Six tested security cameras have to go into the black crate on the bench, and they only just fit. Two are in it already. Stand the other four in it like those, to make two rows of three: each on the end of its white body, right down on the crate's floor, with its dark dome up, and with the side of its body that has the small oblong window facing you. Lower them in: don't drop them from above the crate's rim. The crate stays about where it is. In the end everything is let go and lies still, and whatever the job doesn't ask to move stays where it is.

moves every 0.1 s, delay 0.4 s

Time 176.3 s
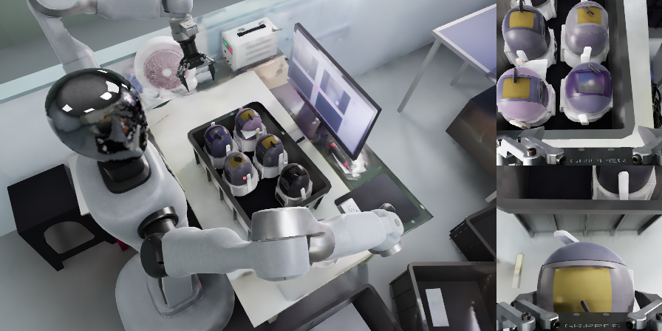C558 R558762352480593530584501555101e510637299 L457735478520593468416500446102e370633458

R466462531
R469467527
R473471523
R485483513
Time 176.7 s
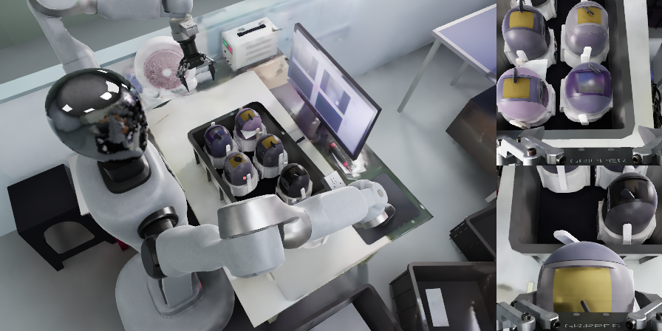C558 R545746365479593530584501555101e499628299 L457735478520593468416500446102e370633458

R495493505
R499498501
R500498501
R500498501e501501497
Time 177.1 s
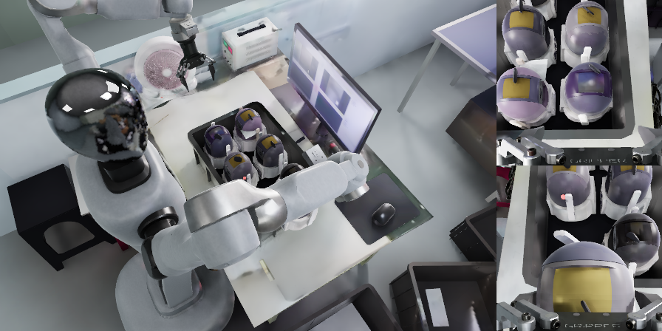C558 R535735373479593530583500556101e490623300 L457735478520593468416500446102e370633458

hold
hold
hold
hold
R487506518e503501503
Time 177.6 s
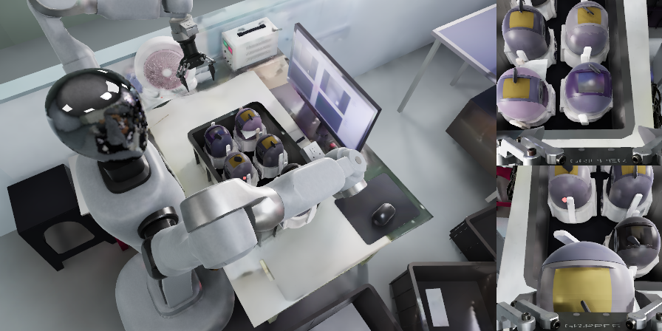C558 R535735373479593530583500556101e490623300 L457735478520593468416500446102e370633458

R456522550502500501490e508501512
R425537563e511502520
R428535539498497502490e509502518
R462519511497497501490e504501508
R490506500
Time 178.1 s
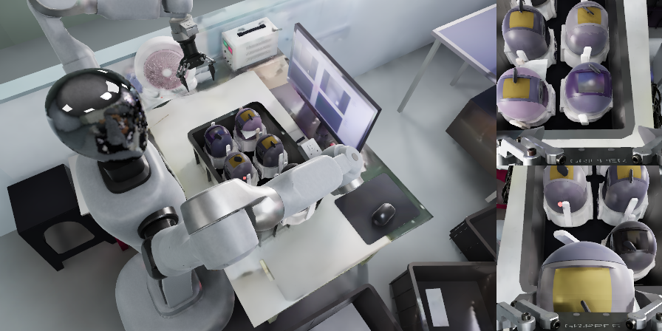C558 R530737384481592534584497554101e491623302 L457735478520593468416500446102e370633458

R499502499
R499502499
R499502499
R499502499
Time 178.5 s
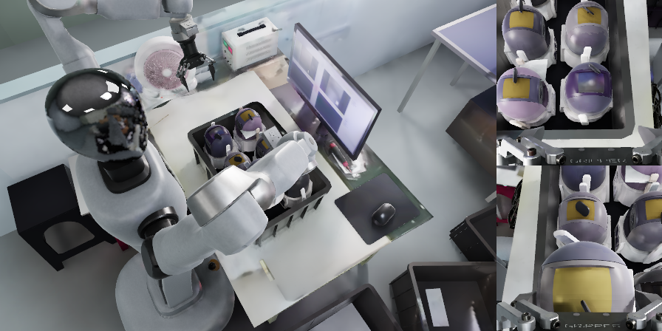C558 R511746394479593531583500556101e494624306 L457735478520593468416500446102e370633458

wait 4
R499515501
R498529502
R496537499
R497537498e527516507
R499526497e522514500
R497524499
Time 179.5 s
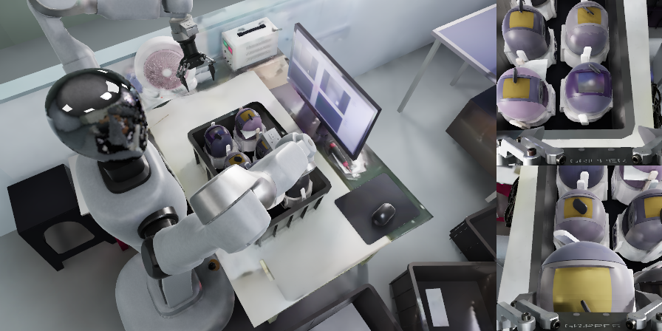C558 R511752395480593532583499556101e497626308 L457735478520593468416500446102e370633458

R499530501
R497525499
R497524497e518514504
R500524499e519516503
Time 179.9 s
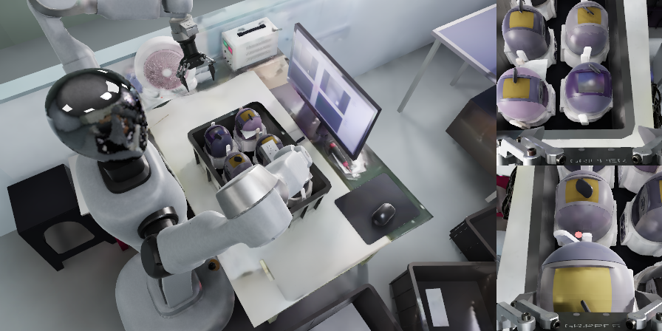C558 R512764394480593531583499556101e505631312 L457735478520593468416500446102e370633458

R498523499
R499514501
R500512500
R502512501
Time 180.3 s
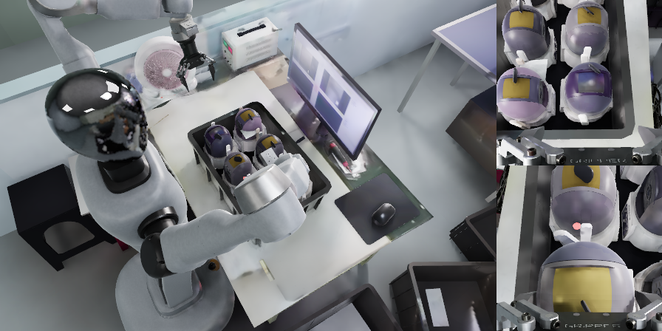C558 R511775394480593531583500556101e511635315 L457735478520593468416500446102e370633458

R501511500e510510499
R501509500e509510497
R501506501
R501505501
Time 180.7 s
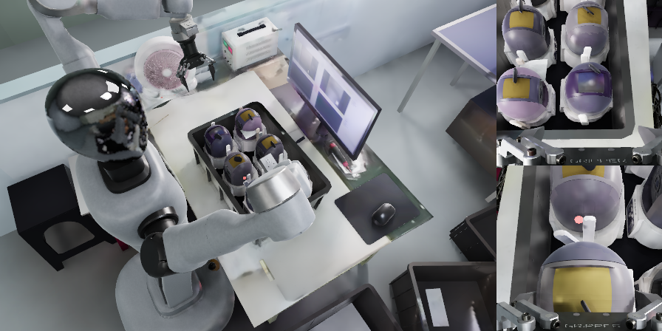C558 R511781394479593531583500556101e516639317 L457735478520593468416500446102e370633458

R501505501
R501505501
R502506501
R502504501
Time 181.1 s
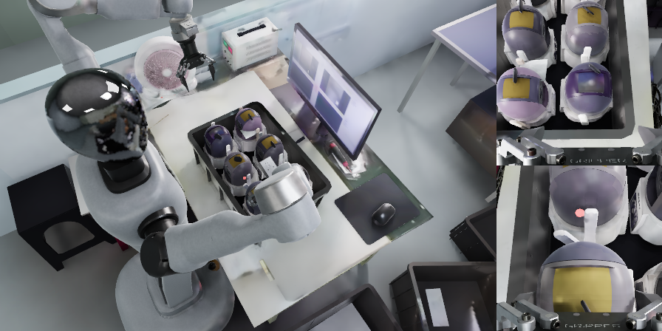C558 R510784394479593530583500556101e519642317 L457735478520593468416500446102e370633458

R501502500e503504496
Re503503495
hold
hold
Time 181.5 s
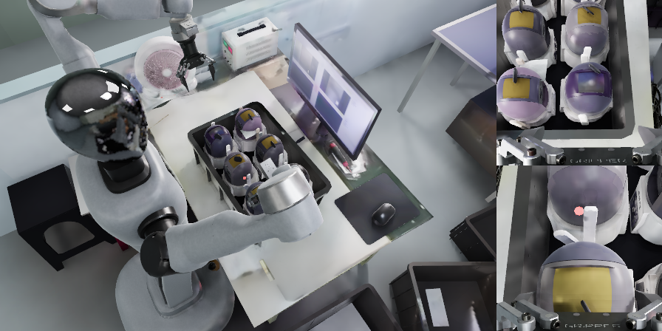C558 R510786394479593531583500556101e520644318 L457735478520593468416500446102e370633458

hold
hold
hold
hold
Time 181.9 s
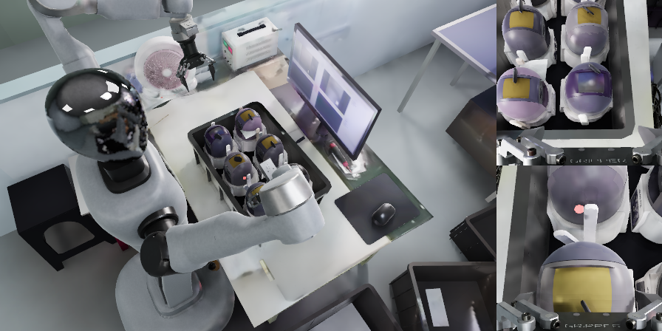C558 R511786394479593531583500556101e520644317 L457735478520593468416500446102e370633458

hold
R501499500500501500514
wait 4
R498488498
R497475497
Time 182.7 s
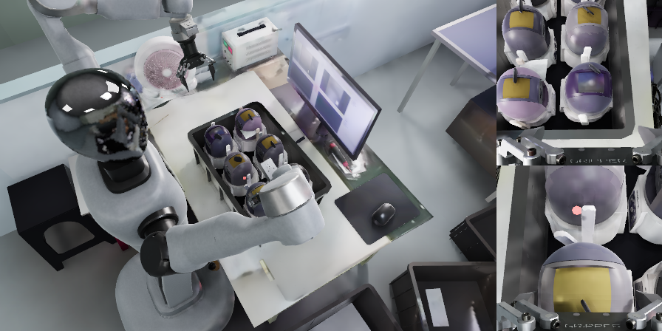C558 R511786394479593531583500556102e520644316 L457735478520593468416500446102e370633458

R495466498
R494465497
R497463494
R500462491
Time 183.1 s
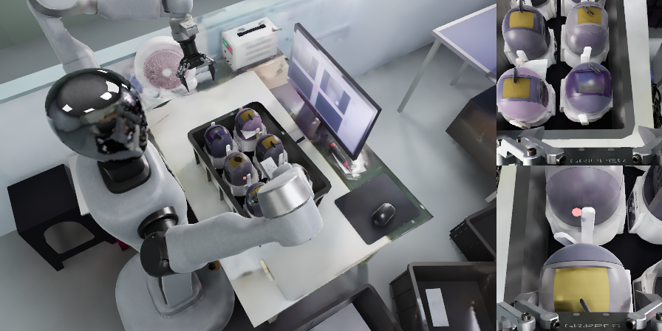C558 R511781394479593531583500555102e517641314 L457735478520593468416500446102e370633458

R508461485
R514462478
R520462474
R522462474
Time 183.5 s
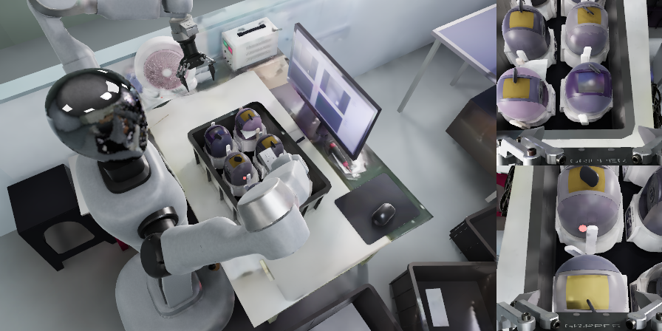C558 R510765392479593531583500556102e509635305 L457735478520593468416500446102e370633458

R522462474
R521463475
R518470480501500499500
R515476484
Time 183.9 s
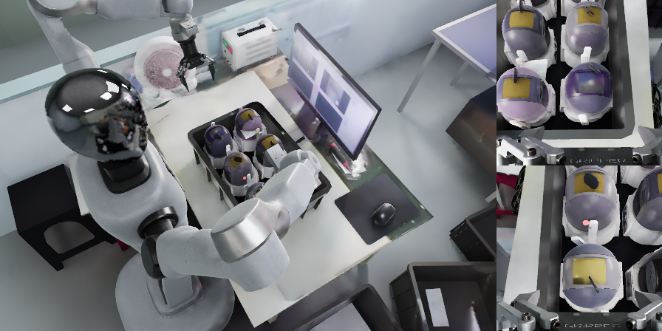C558 R516750382478593530583501556102e500631292 L457735478520593468416500446102e370633458

R508488491
R504497497
R500501498
R500501498
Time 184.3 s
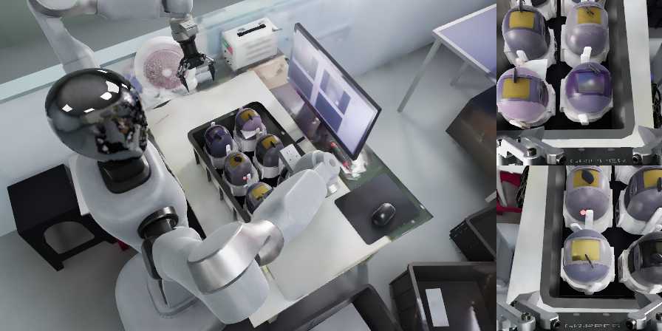C558 R522737373479593531582500557102e493631283 L457735478520593468416500446102e370633458

R500501498
R500501498
hold
hold
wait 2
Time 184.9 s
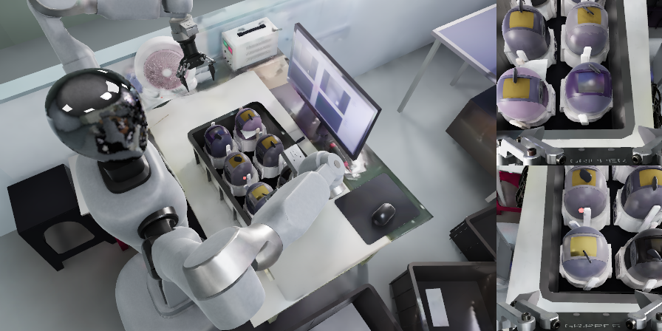C558 R523736373479593531583499556102e492631282 L457735478520593468416500446102e370633458

hold
hold
hold
hold
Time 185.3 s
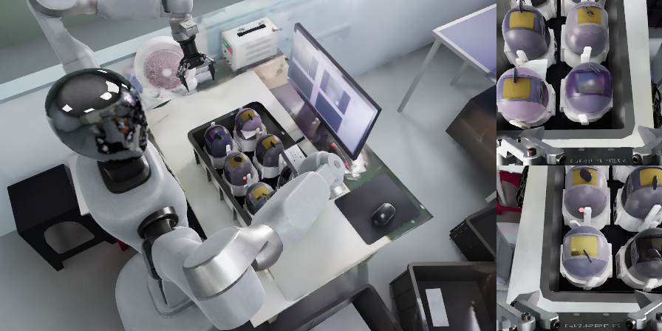C558 R523736372479593531583500556102e492631282 L457735478520593468416500446102e370633458

hold
hold
hold
hold
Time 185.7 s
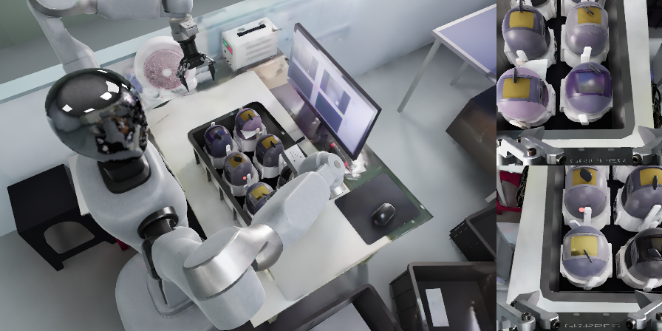C558 R523736372479593531583500556102e492631282 L457735478520593468416500446102e370633458

hold
hold
hold
hold
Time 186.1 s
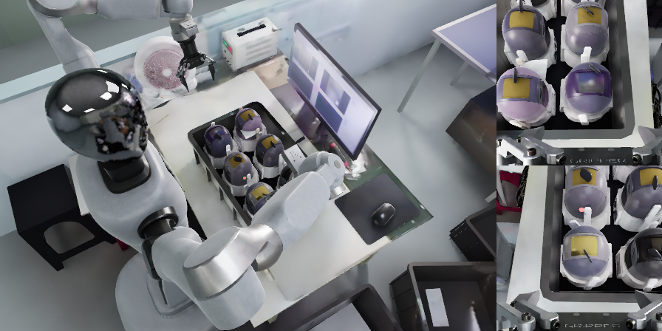C558 R523736372479593531583500556102e492631282 L457735478520593468416500446102e370633458

done
